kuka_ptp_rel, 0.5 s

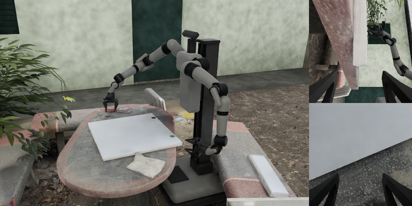R joints -42 45 -50 -81 12 27 -51, 523 -205 78, 15 38 -91, 94 -35 1, 59. L joints 4 80 -61 -73 109 9 -94, 163 337 11, 65 -76 0, 0 0 100, 60. Camera 854 1707 839, -31 -89 -34, -94 33 0

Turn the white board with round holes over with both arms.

R: PTP_REL {A1 -0.12, A2 -0.16, A3 -0.16, A4 -0.11, A5 0.02, A6 0.41, A7 0.05}
R: GRIP(60.3)
L: PTP_REL {A1 -1.10, A2 -0.35, A3 -0.31, A4 -2.50, A5 1.03, A6 -0.22, A7 3.00}
L: GRIP(54.4)
